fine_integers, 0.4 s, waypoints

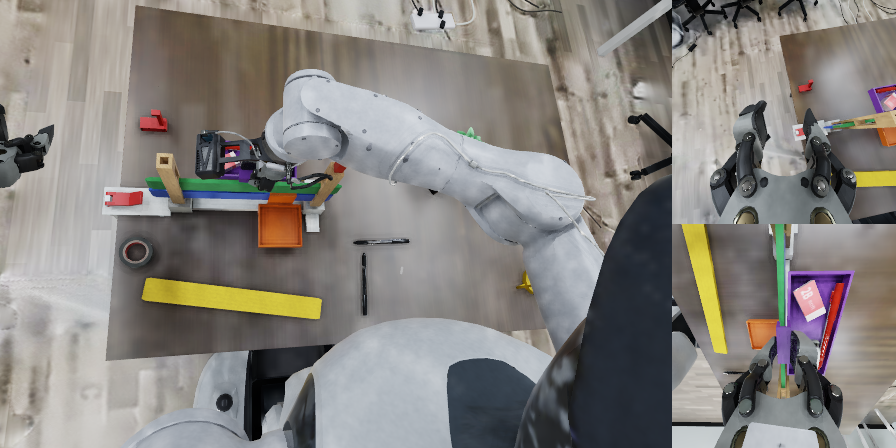R 407 164 180, 0 26 -97, 100 -1 0, 18. L 434 490 270, 82 -16 -56, -19 -98 0, 47. Camera 141 208 875, 24 -26 -94, -6 -96 26
40730,16414,17980,-20885,-20752,-2762,1814,43369,49043,27046,26837,-2514,14308,4693

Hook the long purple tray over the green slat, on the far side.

40551,16491,17459,-20867,-20780,-2766,0,43372,49037,27047,26853,-2496,14299,4694
